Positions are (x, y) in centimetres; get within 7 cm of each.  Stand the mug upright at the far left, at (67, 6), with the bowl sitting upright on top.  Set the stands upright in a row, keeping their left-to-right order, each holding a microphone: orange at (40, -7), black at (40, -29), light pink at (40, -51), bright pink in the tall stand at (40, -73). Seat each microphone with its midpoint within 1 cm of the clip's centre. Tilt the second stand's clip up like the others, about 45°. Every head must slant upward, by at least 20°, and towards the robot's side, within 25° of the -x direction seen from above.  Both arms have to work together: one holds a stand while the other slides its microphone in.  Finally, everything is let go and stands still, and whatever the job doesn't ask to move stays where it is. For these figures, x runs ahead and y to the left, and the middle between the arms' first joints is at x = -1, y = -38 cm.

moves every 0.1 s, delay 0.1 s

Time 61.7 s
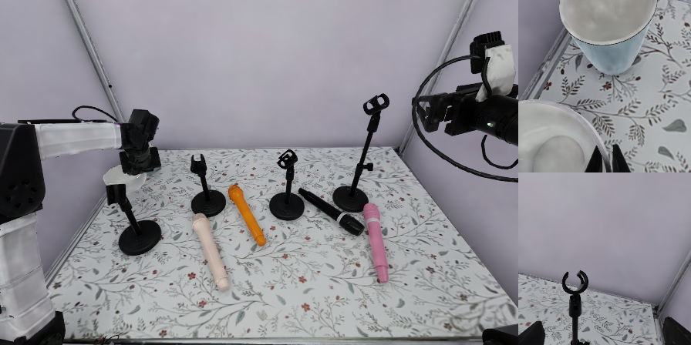C540 R588547366485512598597484517093 L402618402468580550591511539009

L509429528506528496500
L509439531506529497500
L510451532506529497500
L511468532504529498500
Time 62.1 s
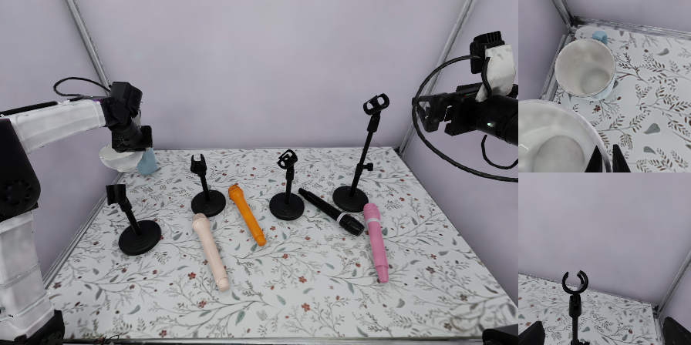C540 R588547366485512598597484517093 L402603410481579559597508521009

L511483531503528498500
L510492529501526498500
L509492528502524497500
L508486529504521497500
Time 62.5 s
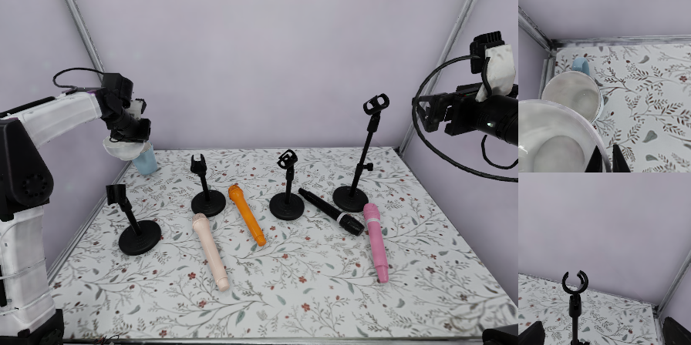C540 R588547366485512598597484517093 L402603418494580560600508500009

L508482529505519497500
L508478521506514497500
L508478519507511497500
L507480515507509497500
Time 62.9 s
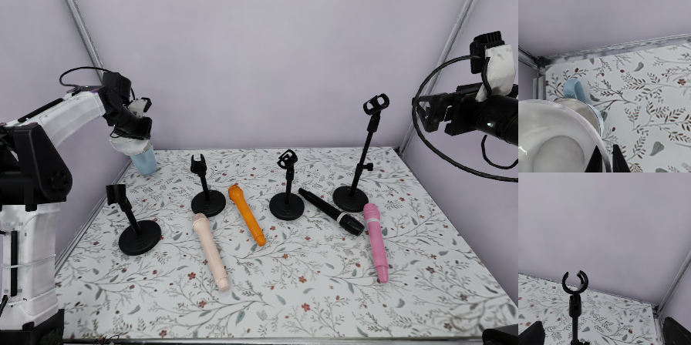C540 R588547366485512598597484517093 L401605426502581559599507487009

L507478517508508496500
L505481517508507496500
L505483514507506496500
L505483512507505497500
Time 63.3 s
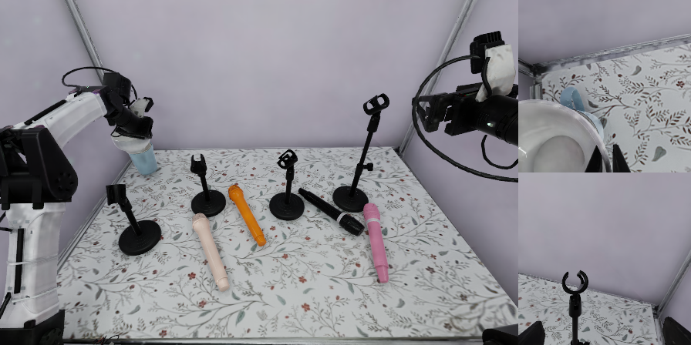C540 R588547366485512598597484517093 L401605429505580560598507482009

L506485509507504497500
L507487508506504496500
L506490507506504496500
L507491506505503496500
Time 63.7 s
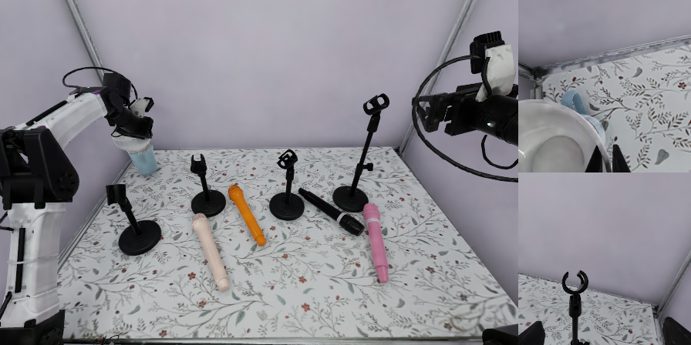C540 R588547366485512598597484517093 L401606430505580560598508482009

L506491505505503496500
L506489503504503496500
L506489502503503496500
L506487501503503496500
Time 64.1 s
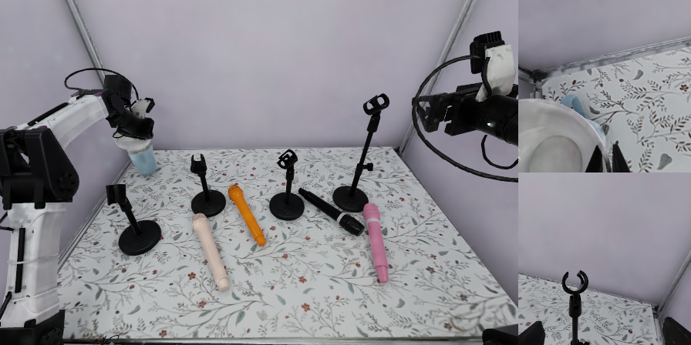C540 R588547366485512598597484517093 L401607431505579562598509481009

L506487501503503495500
L506487501503503495500
L506487501503502496500
L505488501503502496500
L503488501503501498500
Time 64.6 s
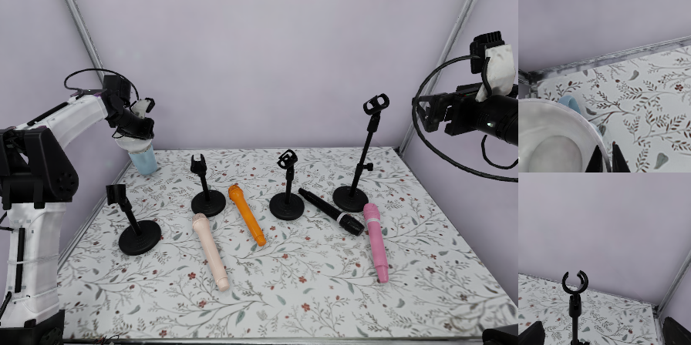C540 R588547366485512598597484517093 L402607430509578561598506479009

L501488502503500499500
L500488502503499500500
L499489502503499500500
L499489502503499501500
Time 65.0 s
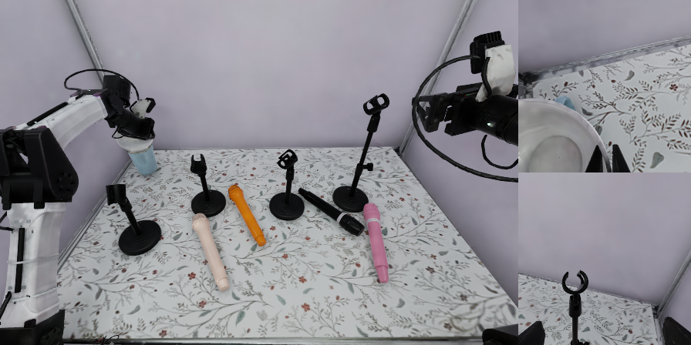C540 R588547366485512598597484517093 L403607430511578561597504478009

L499489502503499501500
L499489502503499501500
L499489502503499501500
L499490502503499501500
L499490502503500501500
L500491502
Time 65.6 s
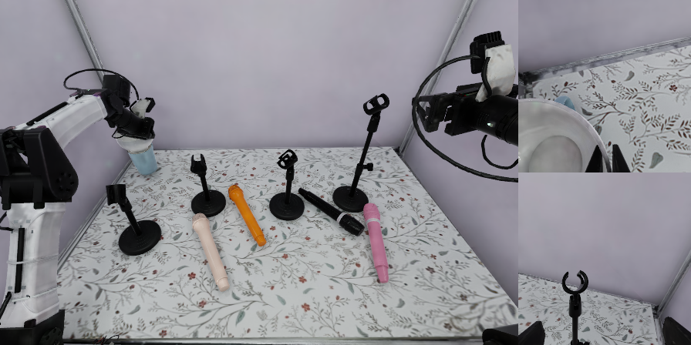C540 R588547366485512598597484517093 L403606430511578561598504478009

L500494502
L500497502
hold
hold
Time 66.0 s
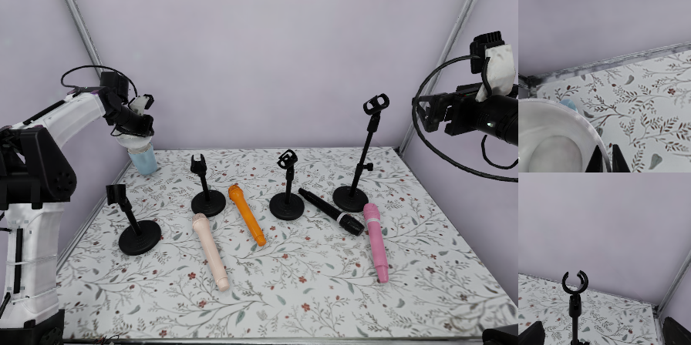C540 R588547366485512598597484517093 L403604431511577563598504478009

hold
hold
L500502500
hold
L500502500
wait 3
L499502499
L498502498501500500500
L498504498
L499507497
L499508497
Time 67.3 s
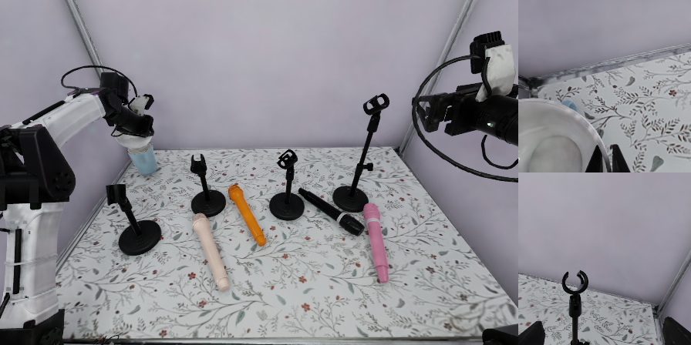C540 R588547366485512598597484517093 L403604431510576564598505479009

L499509497499500500500
L499507497
L499505497
L499505497
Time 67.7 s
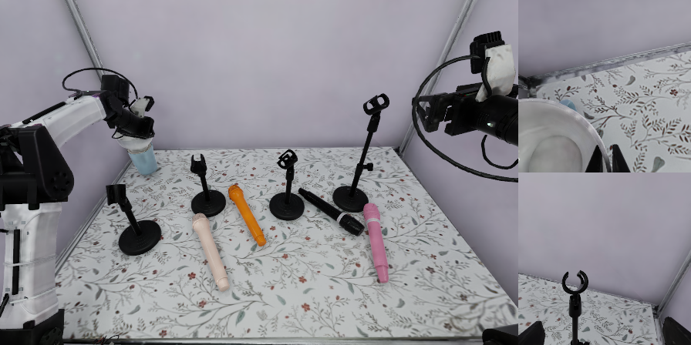C540 R588547366485512598597484517093 L403605431510576564598505479009

L499505496
L499506496
L499506496
L499505496
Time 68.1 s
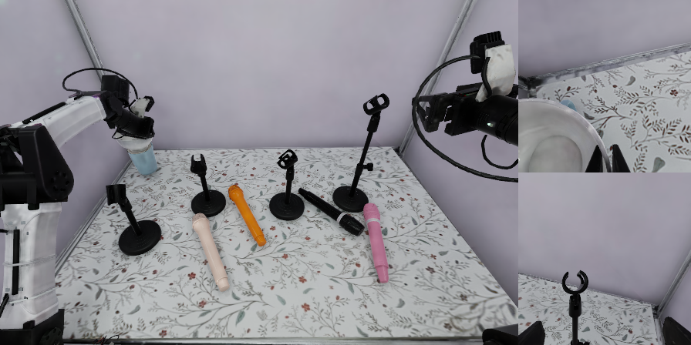C540 R588547366485512598597484517093 L403606431510576564598505479009

L499502498
L499499499
L499499499
hold
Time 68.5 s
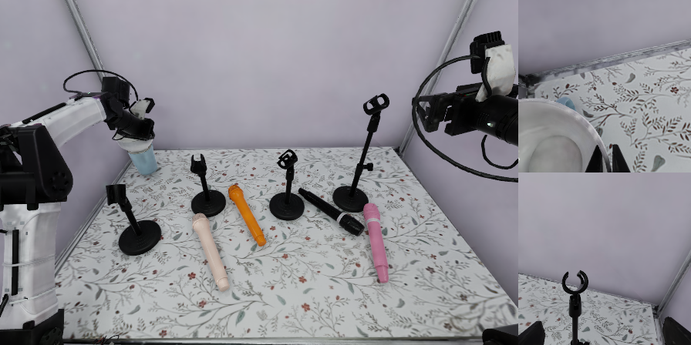C540 R588547366485512598597484517093 L403606430510576564598505479009

hold
hold
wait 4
L500501500500500500518
L500500500500500500518
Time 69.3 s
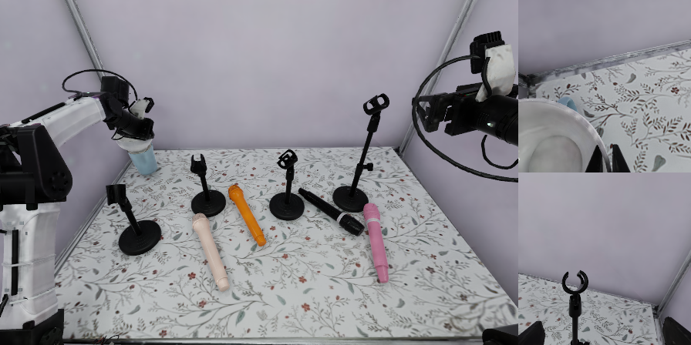C540 R588547366485512598597484517093 L402606430510576564598505479010

L500500500500500500514
L500506499
L500506492496500499500
L499502485495500499500
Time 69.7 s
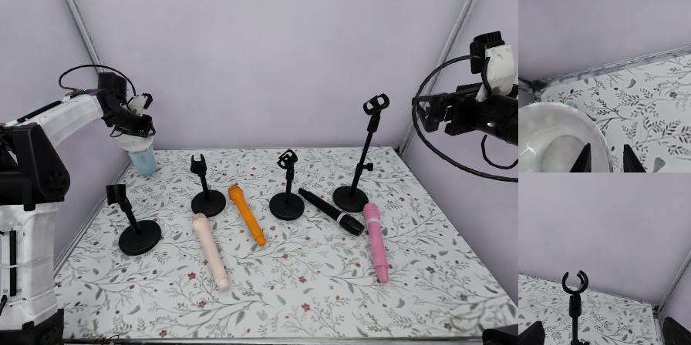C540 R588547366485512598597484517093 L402603431510574567597506479026

L498490475496500499500
L497479466496499499500
L499475455495496499500
L501476449495494498500
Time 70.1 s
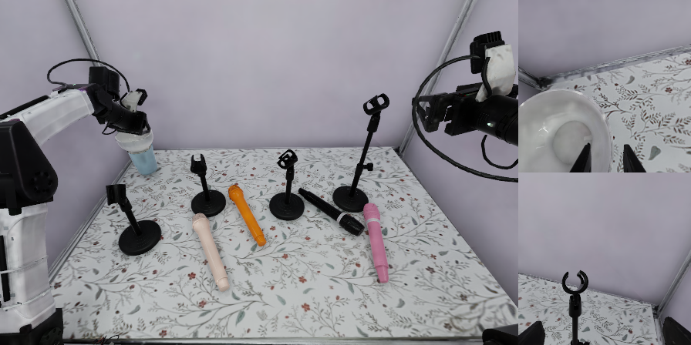C540 R588547366485512598597484517093 L401595425509573568598507479026

L505490446493492498500
L508502449492490497500
L510510453491489496500
L511517468491491496500
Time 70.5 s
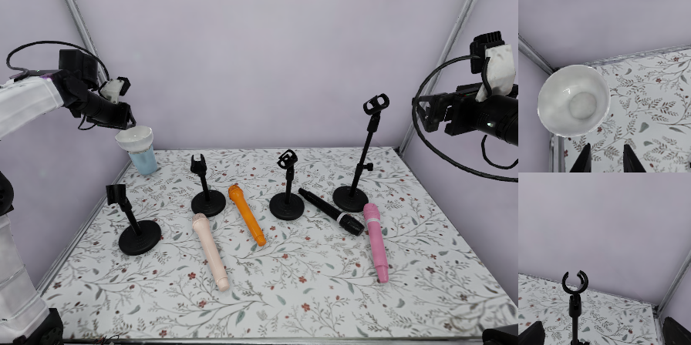C540 R588547366485512598597484517093 L401583409505571570599507485026

L512517468492492496511
L511516465492492497511
L512516457492491497507
L511510467494493497500
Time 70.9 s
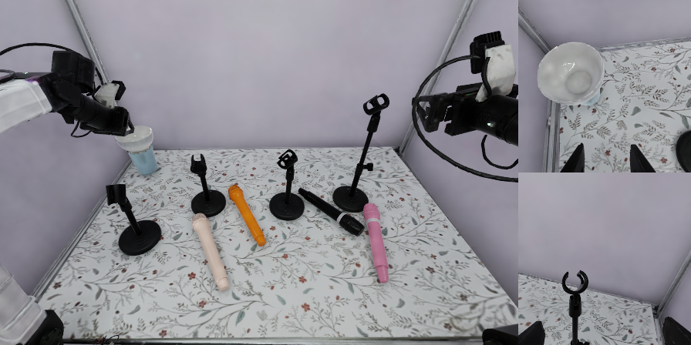C540 R588547366485512598597484517093 L403582398502573569599506491036

L510510466494492497519
L509514464493491497519
L510521457490491497512
L510520464491492498500
